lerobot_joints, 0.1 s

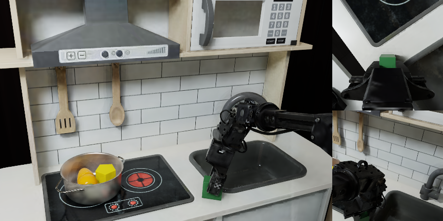R joints -8 -6 25 14 65 -67, 282 -7 27, 14 21 -97, 80 -60 -1, 25. Camera -193 332 420, 84 -40 -38, -42 -91 3
{"j1.pos": -7.9, "j2.pos": -6.2, "j3.pos": 25.2, "j4.pos": 13.6, "j5.pos": 64.6, "j6.pos": -66.6, "grip.pos": 50}

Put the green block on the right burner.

{"j1.pos": -7.7, "j2.pos": -8.1, "j3.pos": 21.8, "j4.pos": 12.3, "j5.pos": 68.9, "j6.pos": -64.7, "grip.pos": 0}
